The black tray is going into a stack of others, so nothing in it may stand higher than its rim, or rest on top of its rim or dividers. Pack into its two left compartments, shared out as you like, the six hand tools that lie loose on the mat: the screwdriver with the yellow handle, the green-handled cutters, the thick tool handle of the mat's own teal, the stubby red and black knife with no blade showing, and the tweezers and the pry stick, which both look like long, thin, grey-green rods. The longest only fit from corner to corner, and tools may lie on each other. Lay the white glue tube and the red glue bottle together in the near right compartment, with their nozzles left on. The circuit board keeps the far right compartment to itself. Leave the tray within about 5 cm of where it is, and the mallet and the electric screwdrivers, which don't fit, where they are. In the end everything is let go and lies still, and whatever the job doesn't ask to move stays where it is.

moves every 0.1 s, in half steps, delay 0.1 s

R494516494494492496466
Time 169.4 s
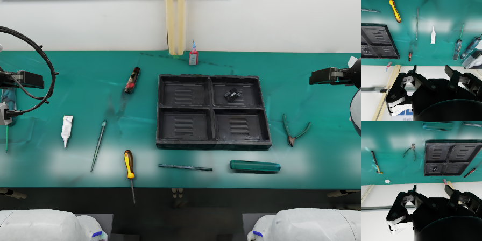C562 R595615339498586550400497501089e582574188 L400618336498588547400500497088e415573187

R489532489491484491466
R476572474480464478467
R465604463470446468484
R458630453461432459500
R452642450457426455500
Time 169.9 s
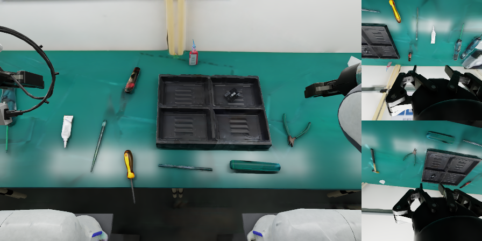C562 R591628334499592538402507479054e585572190 L400618336498588547400500497088e415573187

R452646448456422452500
R454648448456422452500
R456648448456422452500
R458648449456420452500
R458646453456420452500
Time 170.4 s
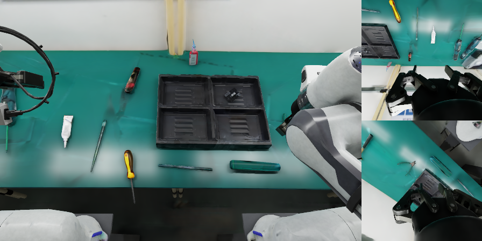C562 R581656323514598513429519433054e590564200 L400618336498588547400500497088e415573187

R457648455456420452500
R457650458454420452500
R457652460454418452500
R460646467455424456500
R464638473457432460500
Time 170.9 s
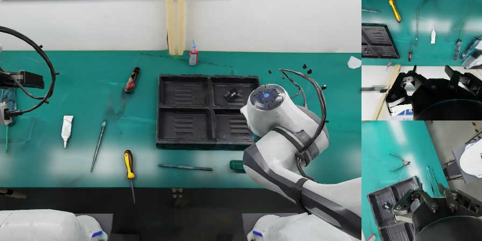C562 R573682313540592501475512404054e587552224 L400618336498589547400500497088e415573187

R471608484468454473500
R474580496481476484500
R479546506492490493500
R489522513
R495504516
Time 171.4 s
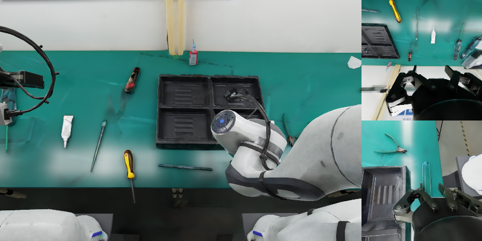C562 R570698308549587496495498400054e577546249 L400618336498589547400500497088e415573187

R499498514
R499496512
R501496512
R499498510
R501498508
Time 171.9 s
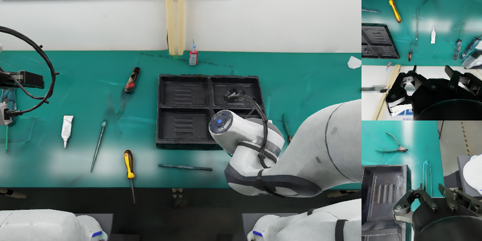C562 R569697310550587498496499400054e576547251 L400618336498589547400500497088e415573187

R502500504
hold
hold
hold
hold
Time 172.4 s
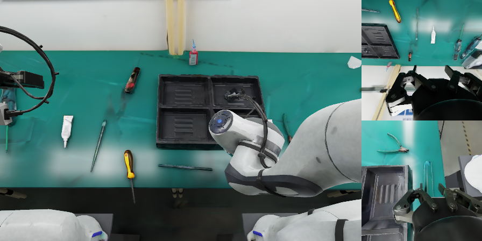C562 R569697310550587498496500400054e575547252 L400618336498589547400500497088e415573187

R500518500
R500534500
R500552498
R499566492
R499564490494500502500
R497556492494502500500
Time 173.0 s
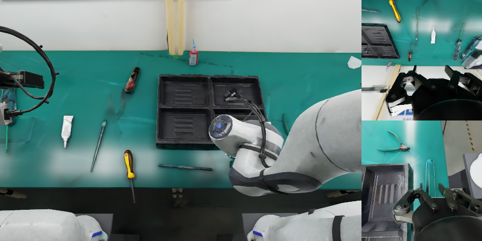C562 R570704311550587501497503400054e574547258 L400618336498589547400500497088e415573187

R496542496
R496530500
R496520502
R498512502
R500508500
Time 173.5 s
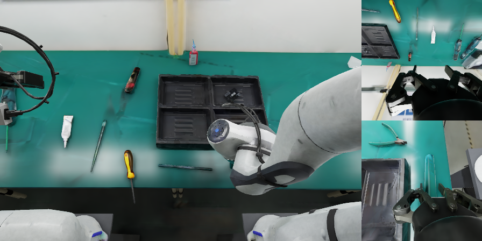C562 R569708310550587499496501400054e572549266 L400618336498589547400500497088e415573187

R500506500
R502506498
R500506498
R500506498
R500506500
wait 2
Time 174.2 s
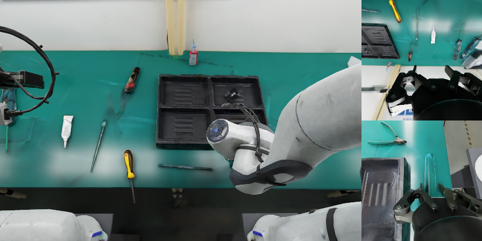C562 R569709310550586499496501400054e571549268 L400618336498589547400500497088e415573187

hold
hold
hold
hold
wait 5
R500498498500498502460
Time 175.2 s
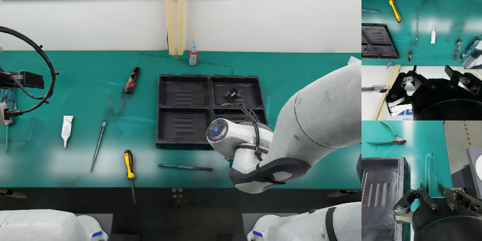C562 R569710311550586498496500400054e571549269 L400618336498589547400500497088e415573187

R500498498500498500460
R502498498500498500460
R502496498500498500464
R502498498500500500465
R502498498500500500465
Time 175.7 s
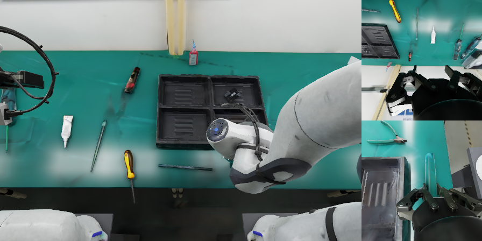C562 R569710311550587498496500400035e572549267 L400618336498589547400500497088e415573187

R502498498500500500465
R502498498
R502498496
R500498496
R500498498
R500496498
R500496498
R500478498
R500458498
R500408498
R500362500
R464356529504502498490
R428372552506504500490
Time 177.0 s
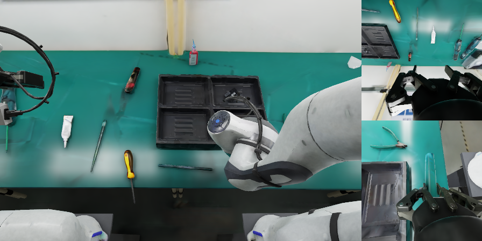C562 R569697312550586496494498400035e573547259 L400618336498589547400500497088e415573187

R388416577504506500490
R360458593498510500490
R343490604492512499490
R333514607490516499490
R327530609488520497490
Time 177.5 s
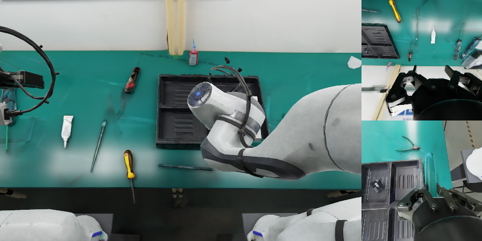C562 R549683328549587502493506400035e572548256 L400618336498589547400500497088e415573187

R323536608486520497490
R323534610488520497490
R325530611488520497490
R327532611490520497490
R327534611492520497490
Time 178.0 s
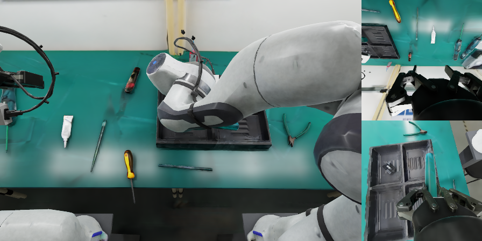C562 R522684348549587496486503401035e559557282 L400618336498589547400500497088e415573187

R350538592492518497490
R376542576492514497490
R418556546492512497490
R452564526494510498490
R473570510494508496490
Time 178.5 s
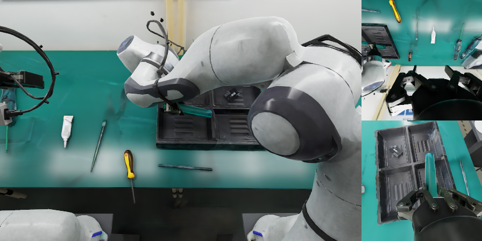C562 R502690362548588492481501402035e549571297 L400618336498589547400500497088e415573187

R484570503496506496490
R484570503498506498490
R484572503
R486570505
R486568505
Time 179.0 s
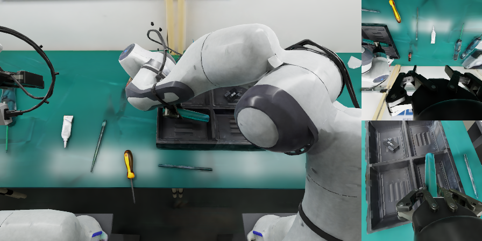C562 R502699361548587490479500402035e546576301 L400618336498589547400500497088e415573187

R490560499
R493552491
R492538493
R492528493
R492522495
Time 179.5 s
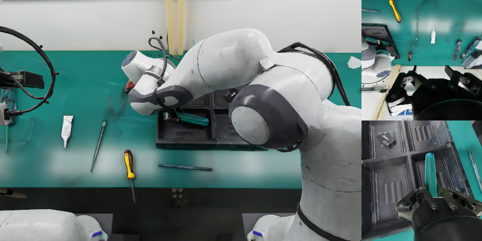C562 R502705361548587489479500402035e545578303 L400618336498589547400500497088e415573187

R492522495
R494522496
R494522496
R494520498
R494516500
R494508502
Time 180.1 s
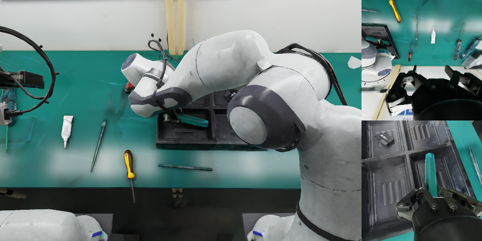C562 R502707360549587489478500402035e544580304 L400618336498589547400500497088e415573187

R494502506
R496496506
R498496504
R500496500
hold
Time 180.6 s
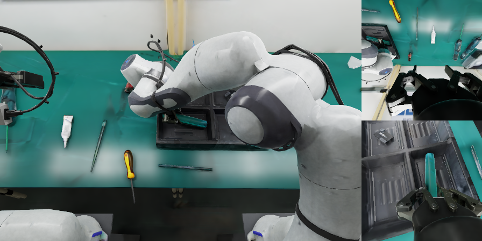C562 R501708361548587490478501403035e544581304 L400618336498589547400500497088e415573187

R502498498
R502498496
hold
hold
hold
hold
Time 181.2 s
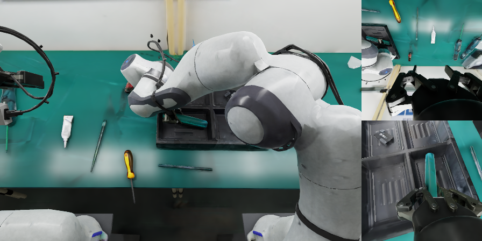C562 R502707361549587489478501403035e544581304 L400618336498589547400500497088e415573187

hold
R500500500498500500514
R500500500498500500509
R498500500500500500509
hold
hold
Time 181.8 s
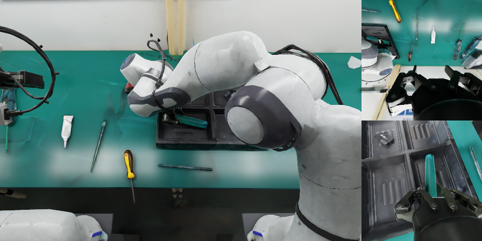C562 R501707361549587489477501403044e544581304 L400618336498589547400500497088e415573187

hold
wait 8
R500480500
R500460500
R500412494500498504482
R505364484499498508482
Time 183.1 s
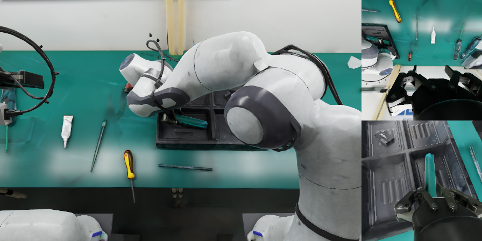C562 R500706361549587490478501403043e545578302 L400618336498589547400500497088e415573187

R516372429502494522483
R528400372503490536500
R548446319505488544500
R567478291506486547500
R579496284508486547500
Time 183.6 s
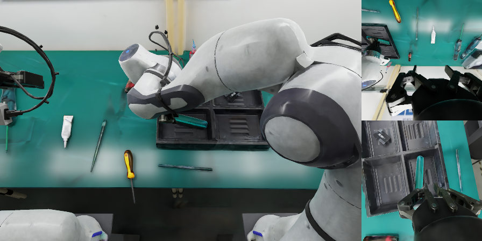C562 R496692345529595493484498401026e554563288 L400618336498589547400500497088e415573187

R583506290510488547500
R580528324511490543500
R573548357513492537500
R564546407512496525500
R547540440507498513500
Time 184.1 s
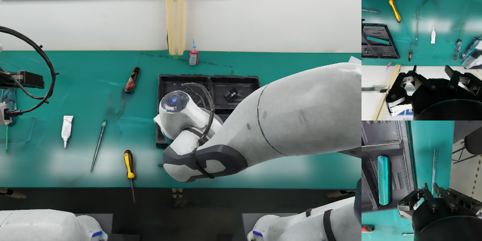C562 R504699313502600498492498400026e564550266 L400618336498589547400500497088e415573187

R530518470504500506500
R517502489
R510494497
R510494499
R512494497
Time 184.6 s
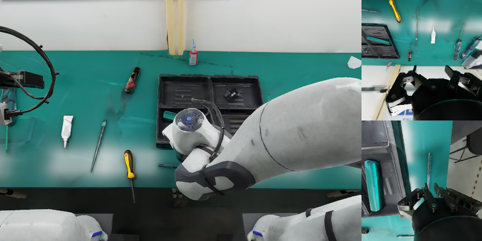C562 R506702309501600499492499400026e564549264 L400618336498589547400500497088e415573187

R512494497
R512494497
R512494499
R510492501
R508492503
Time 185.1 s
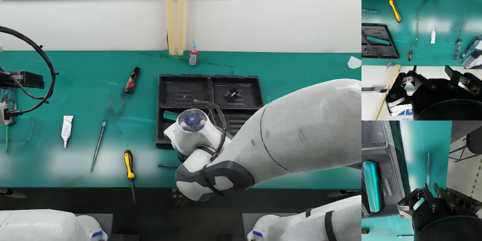C562 R507703309500600499492499400026e565549263 L400618336498589547400500497088e415573187

R504492502
R502496500
hold
hold
hold
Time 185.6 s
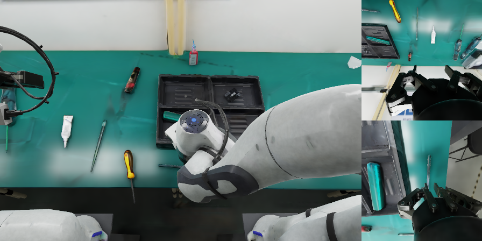C562 R508701309500600500492500400026e565549262 L400618336498589547400500497088e415573187

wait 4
R500520500
R504536502
R502546502
R498554502
R494554500
R490548499
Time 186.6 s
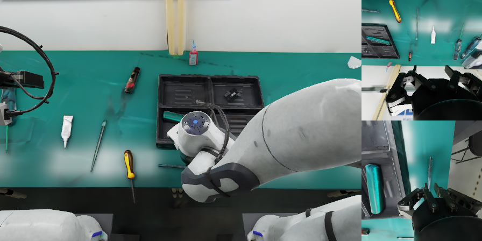C562 R510706309500600501493501400026e564550265 L400618336498589547400500497088e415573187

R488540499
R484530501
R484524503
R482520503
R482518505
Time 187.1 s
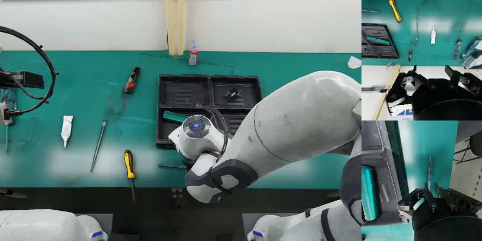C562 R511709309500600500493500400026e563551270 L400618336498589547400500497088e415573187

R482518505
R482516505
R482516505
R482516505
R482516505
